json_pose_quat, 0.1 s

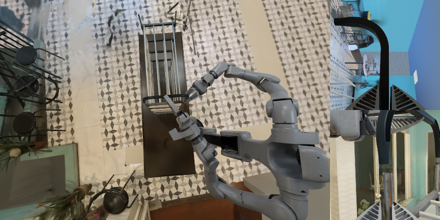R 441 -300 651, 73 68 1, 68 -73 -1, 10. L 562 -275 808, 59 -81 0, 0 0 100, 13. Camera 567 -132 1399, 0 -13 -99, -100 -2 0
{"right": {"position": [0.441, -0.300, 0.651], "rotation": [0.264, -0.654, -0.256, -0.661], "gripper": 0.010}, "left": {"position": [0.562, -0.275, 0.808], "rotation": [0.673, 0.673, 0.218, 0.218], "gripper": 0.013}}

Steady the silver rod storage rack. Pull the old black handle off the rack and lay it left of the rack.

{"right": {"gripper": 0.000}, "left": {"position": [0.564, -0.274, 0.810], "rotation": [0.674, 0.670, 0.220, 0.219], "gripper": 0.000}}
